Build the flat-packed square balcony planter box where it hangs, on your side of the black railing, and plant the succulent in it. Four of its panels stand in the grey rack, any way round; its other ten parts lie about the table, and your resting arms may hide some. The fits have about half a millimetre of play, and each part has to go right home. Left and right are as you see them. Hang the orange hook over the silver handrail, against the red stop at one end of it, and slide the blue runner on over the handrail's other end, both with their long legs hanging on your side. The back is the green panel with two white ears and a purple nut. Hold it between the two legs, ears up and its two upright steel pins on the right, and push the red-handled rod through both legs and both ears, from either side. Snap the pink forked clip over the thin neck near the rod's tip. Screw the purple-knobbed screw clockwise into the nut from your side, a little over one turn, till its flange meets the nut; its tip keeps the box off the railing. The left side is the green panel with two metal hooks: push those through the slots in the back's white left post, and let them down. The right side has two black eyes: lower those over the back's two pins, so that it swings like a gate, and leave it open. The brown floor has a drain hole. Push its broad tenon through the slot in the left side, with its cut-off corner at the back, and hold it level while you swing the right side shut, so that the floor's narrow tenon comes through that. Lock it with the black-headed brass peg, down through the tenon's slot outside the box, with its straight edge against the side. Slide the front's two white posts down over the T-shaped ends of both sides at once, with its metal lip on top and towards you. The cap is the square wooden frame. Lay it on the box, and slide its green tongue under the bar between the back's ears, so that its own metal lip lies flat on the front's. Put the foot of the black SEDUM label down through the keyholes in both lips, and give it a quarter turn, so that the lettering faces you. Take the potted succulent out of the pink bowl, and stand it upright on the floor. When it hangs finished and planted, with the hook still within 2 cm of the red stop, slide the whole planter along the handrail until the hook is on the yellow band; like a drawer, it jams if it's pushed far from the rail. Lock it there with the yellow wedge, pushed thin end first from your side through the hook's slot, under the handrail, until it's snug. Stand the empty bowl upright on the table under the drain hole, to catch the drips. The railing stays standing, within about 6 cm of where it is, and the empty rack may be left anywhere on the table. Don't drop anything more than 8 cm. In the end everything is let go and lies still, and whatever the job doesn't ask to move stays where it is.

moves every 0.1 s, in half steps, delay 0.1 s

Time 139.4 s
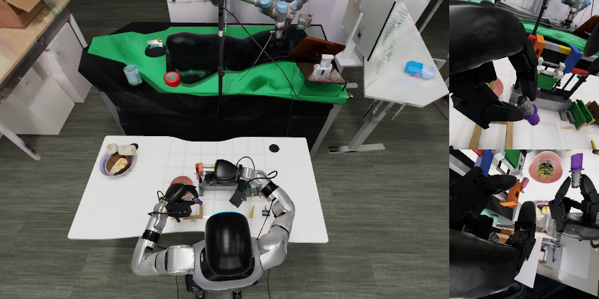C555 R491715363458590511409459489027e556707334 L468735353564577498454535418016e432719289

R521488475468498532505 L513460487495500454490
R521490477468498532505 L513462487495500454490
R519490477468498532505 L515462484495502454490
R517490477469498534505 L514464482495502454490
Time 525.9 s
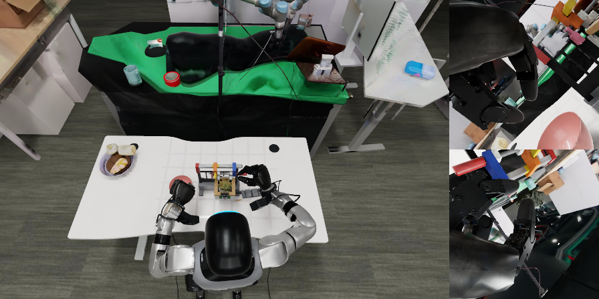C555 R518713370411535530475409534016e573710319 L452741366459573555425508434019e443730289

L464562504507478503500e505502495
L470560503505482503500e498498499
L480546501503486503500
L488538503502490501500
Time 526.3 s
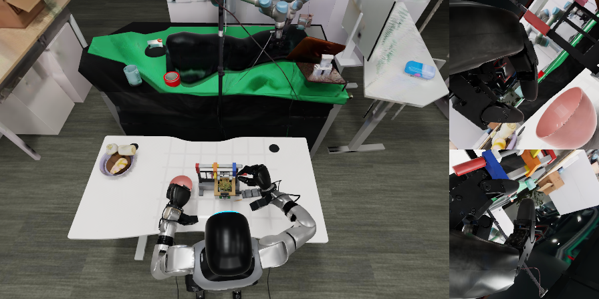C555 R518713370411535530475409534016e573710319 L445750367451570552435510425019e445731288

L493530504502492501500
L493526504503494503500e494496510
L495522503503496503500e488492511
L498520500502496501500
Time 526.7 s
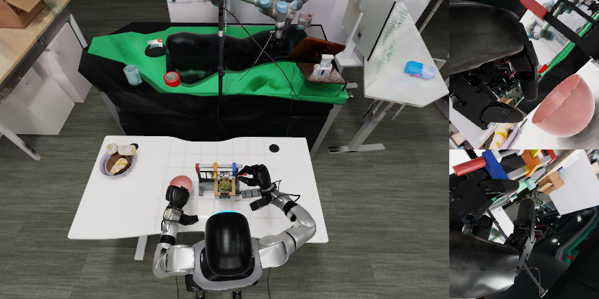C555 R518713370411535530475409534016e573710319 L443755368448569550439511421019e446731290

L500522500
L498518500500496502500
L499518502
L500512500e488492509
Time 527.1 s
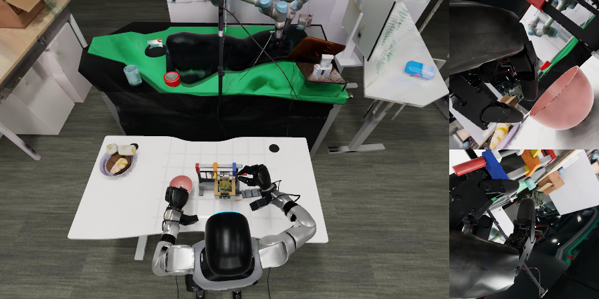C555 R518713370411535530475409534016e573710319 L441758368447569549442512419019e445731291

L502508500e485490508
L506506499
L510506498
L508502498
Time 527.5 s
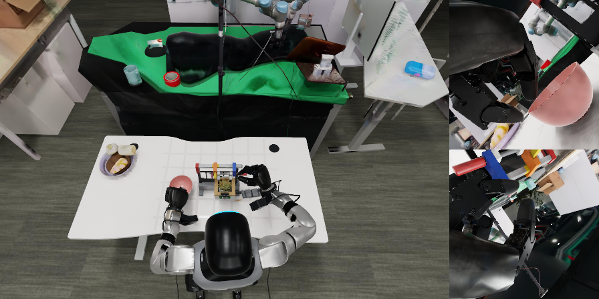C555 R518713370411535530475409534016e573710319 L441759368446569548443512419019e444730292

L506502499
L504500499
hold
hold
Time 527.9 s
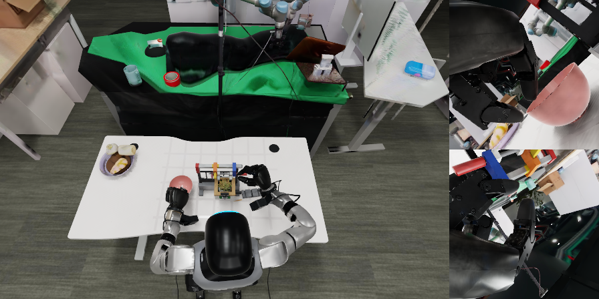C555 R518713370411535530475409534016e573710319 L441760368446569549442512419019e444730292

hold
hold
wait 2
L493510506
L488518511502498500500
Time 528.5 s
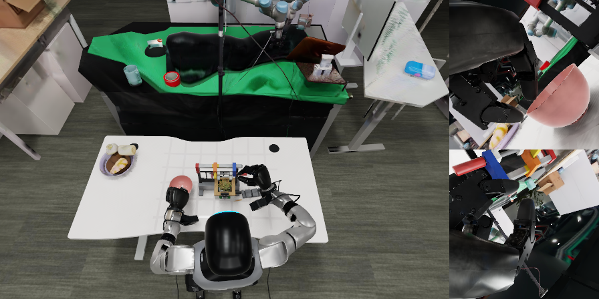C555 R518713370411535530475409534016e573710319 L442759368446568549441512420019e444730293

L486520511
L484516512
L484512512e495492522
L486514509e495492522
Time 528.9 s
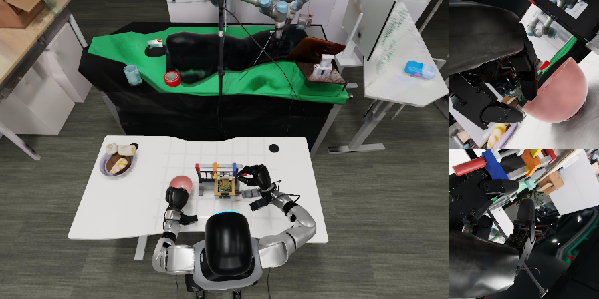C555 R518713370411535530475409534016e573710319 L440762371446568550442513420019e445730295

L491514504
L491514504
L492512508
L490512511
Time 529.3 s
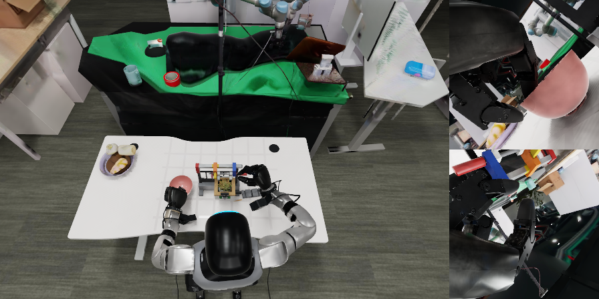C555 R518713370411535530475409534016e573710319 L438764371446568550442512420019e445729298

L491510506
L495506503
hold
hold
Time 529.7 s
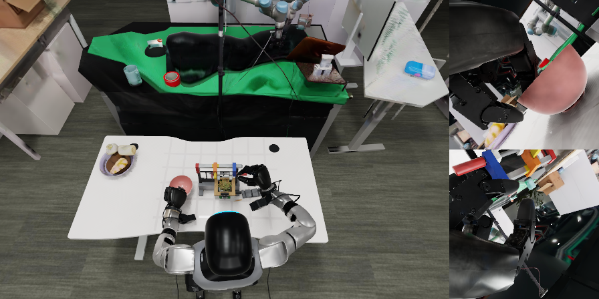C555 R518713370411535530475409534016e573710319 L438766372446568550442512420019e446729299

L499498504
L499498502
L499500502
hold
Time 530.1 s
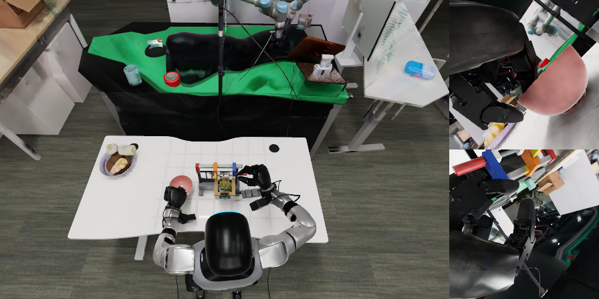C555 R518713370411535530475409534016e573710319 L438765372446568550442512420019e446729299

hold
L500500500500502500483
L500500500500502500483
L500500500500500500491
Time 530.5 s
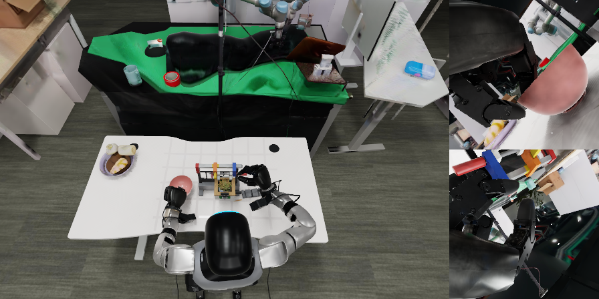C555 R518713370411535530475409534016e573710319 L438766372446568549442512420006e446729300

hold
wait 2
L498492499
L500486498
L504476499
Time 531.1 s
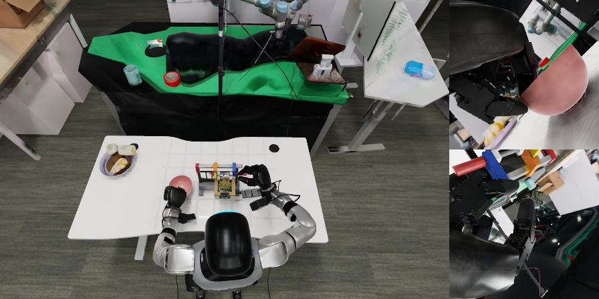C555 R518713370411535530475409534016e573710319 L437764372445568549443512419001e445729299

L506472499
L506480499
L506490499
L503498497
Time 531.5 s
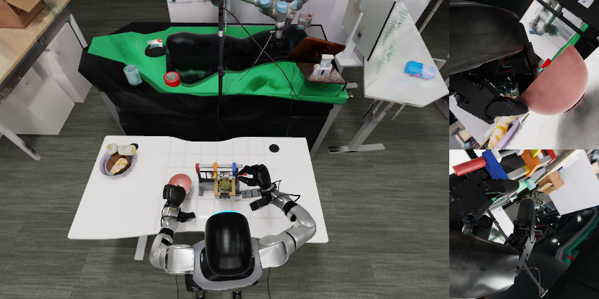C555 R518713370411535530475409534016e573710319 L437761372446568549442512419001e443728298

hold
hold
hold
hold
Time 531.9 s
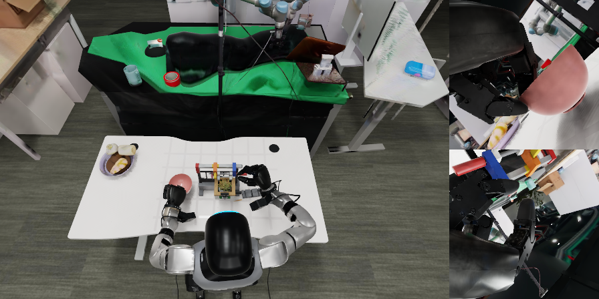C555 R518713370411535530475409534016e573710319 L438761372446568549442512419001e443728297

hold
hold
L520492479502508500500
L537486456502516500500
L553476445502522500500
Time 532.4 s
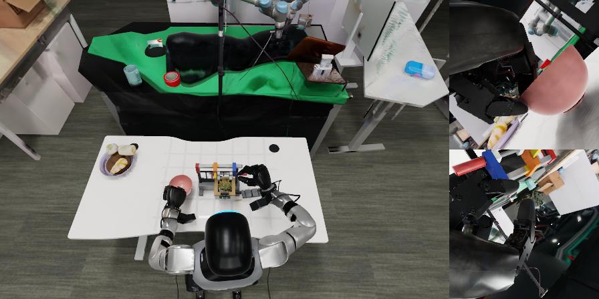C555 R518713370411535530475409534016e573710319 L439761369447569550441512420001e442728295

L567476452504526499500
L574482458504528499500
L573490461504528499500
L575502468502528500500
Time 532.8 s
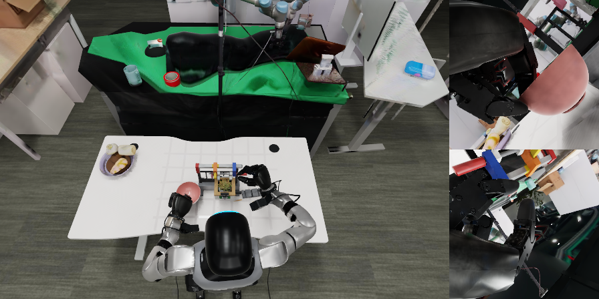C555 R518713370411535530475409534016e573710319 L449758360455569557430513430001e440727286

L579514478502530500500e500500502
L574518485502528500500e503502512
L574530493502526500500
L572538502500524500500
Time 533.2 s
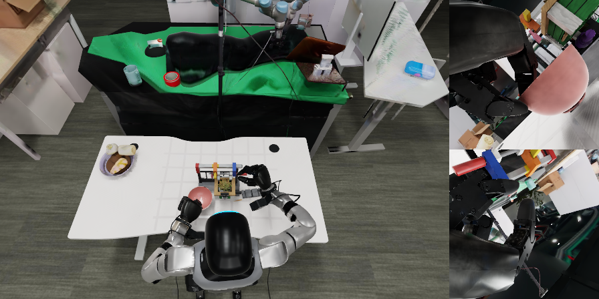C555 R518713370411535530475409534016e573710319 L461759357466568565419514443001e440727286

L552530502500516500500
L539524501499508502500
L542520505e517508527
L551514507e518508533
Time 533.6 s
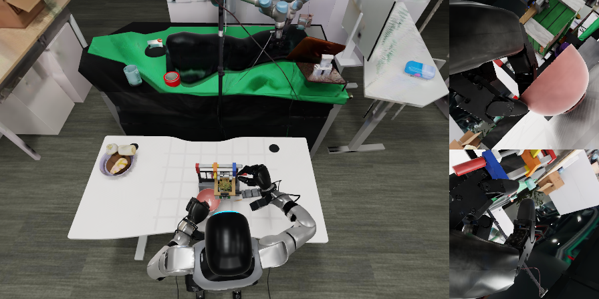C555 R518713370411535530475409534016e573710319 L471764359472567569414515451001e444730289

L548514503
L549512497
L545508500
L543502500
